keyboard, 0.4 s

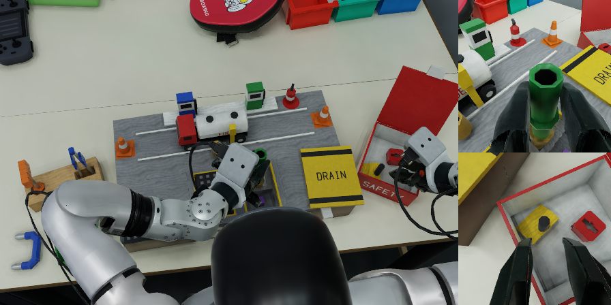R 331 766 370, -41 76 50, 76 -1 65, 26. L 53 687 351, 56 31 77, 81 0 -59, 22. Camera 849, 0 88 47, 100 0 0

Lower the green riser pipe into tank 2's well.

L> a1 f1 x12
